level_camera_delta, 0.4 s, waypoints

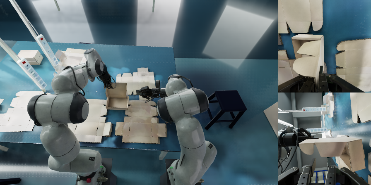R 0 965 658, -99 13 10, 12 99 -6, 30. L -212 952 706, 25 97 -3, 5 2 100, 3. Camera 1170, 1 83 56, 100 -1 0

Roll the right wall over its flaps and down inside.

R492503532500497483497 L456500548498500500497
